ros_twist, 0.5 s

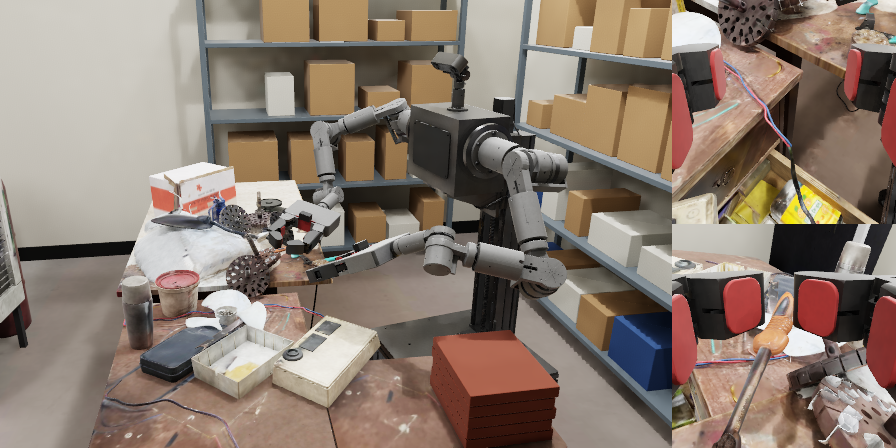R 592 -50 163, 70 70 -11, 71 -68 18, 3. L 500 144 154, 40 -79 -47, -90 -44 -2, 106. Camera 1026 1679 889, -32 -88 -34, -94 34 0

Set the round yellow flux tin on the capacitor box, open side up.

right_twist: {linear: {x: 0.088, y: 0.247, z: -0.118}, angular: {x: -0.08, y: 0.24, z: -0.27}}
right_gripper: {position: 0.000}
left_twist: {linear: {x: 0.028, y: 0.251, z: 0.040}, angular: {x: -0.02, y: -0.07, z: 0.08}}
left_gripper: {position: 0.106}
